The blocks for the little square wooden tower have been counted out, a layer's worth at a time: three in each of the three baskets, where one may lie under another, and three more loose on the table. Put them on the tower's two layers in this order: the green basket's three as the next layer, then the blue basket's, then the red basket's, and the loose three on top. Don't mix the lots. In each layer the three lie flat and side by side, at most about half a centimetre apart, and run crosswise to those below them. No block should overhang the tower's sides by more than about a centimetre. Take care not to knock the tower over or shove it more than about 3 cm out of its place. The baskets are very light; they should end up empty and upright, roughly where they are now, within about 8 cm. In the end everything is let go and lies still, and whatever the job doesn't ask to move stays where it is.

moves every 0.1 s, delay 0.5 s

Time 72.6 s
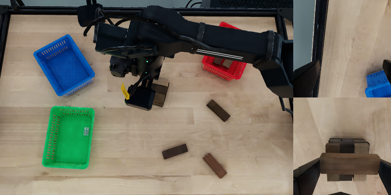C574 R502657308500600500525500597068 L465652358501600502519501402079

R500509503500501499490
R500511504499502498490
R499507502
R499505501
R499506501
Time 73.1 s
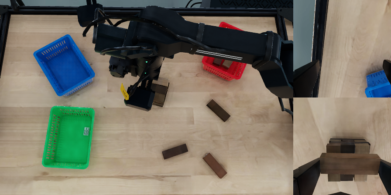C574 R502657308500600500526500597068 L465652358501600502519501402079

R500507501
R500506501
R500505500
R500505500
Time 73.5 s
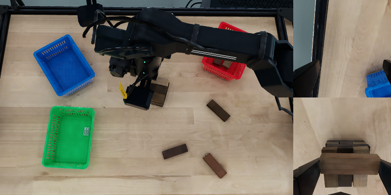C574 R502660309501600499527500596068 L465652358501600502519501402079

R501504500
R500501500500500500514
R501501500500500500513
R500500500500500500510
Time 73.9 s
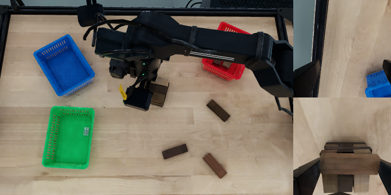C574 R502663309501600499527500596068 L465652358501600502519501402079

hold
hold
hold
hold
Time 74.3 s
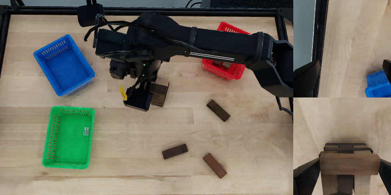C574 R502664309501600500527500596073 L465652358501600502519501402079

R500494500
R501488500
R500485500
R501491500
